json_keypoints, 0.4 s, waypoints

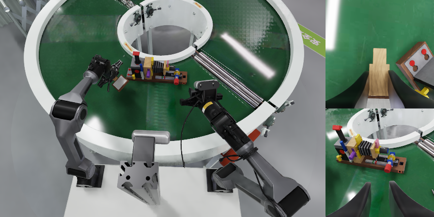R 285 -149 277, 84 31 -46, 28 -95 -13, 22. L 469 236 102, 41 2 -91, 72 -62 31, 23. Camera -145 -39 921, 47 1 -88, 4 -100 1
{"right": {"points": [184.5, -186.2, 331.9, 278.9, -129.3, 280.0, 290.7, -169.3, 274.5]}, "left": {"points": [419.2, 233.4, 210.8, 484.4, 222.5, 108.3, 453.3, 249.4, 94.8]}}

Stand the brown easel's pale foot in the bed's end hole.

{"right": {"points": [219.5, -116.4, 326.7, 314.3, -59.3, 275.3, 324.1, -100.6, 266.0]}, "left": {"points": [365.8, 164.4, 232.1, 415.1, 119.6, 131.8, 397.9, 124.7, 123.1]}}
